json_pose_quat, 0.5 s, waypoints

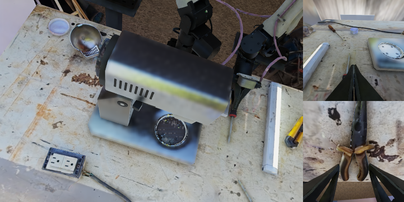R 195 22 19, 0 2 -100, 3 -100 -2, 64. L 311 231 79, 92 10 -37, 11 -99 1, 0. Camera 719 -1 761, -43 -2 -90, -32 94 13
{"right": {"position": [0.195, 0.022, 0.019], "rotation": [0.010, -1.000, -0.015, 0.000], "gripper": 0.064}, "left": {"position": [0.311, 0.231, 0.079], "rotation": [0.028, -0.828, -0.048, -0.559], "gripper": 0.000}}

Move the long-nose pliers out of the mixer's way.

{"right": {"position": [0.194, 0.016, 0.044], "rotation": [0.001, -1.000, -0.015, 0.005], "gripper": 0.054}}
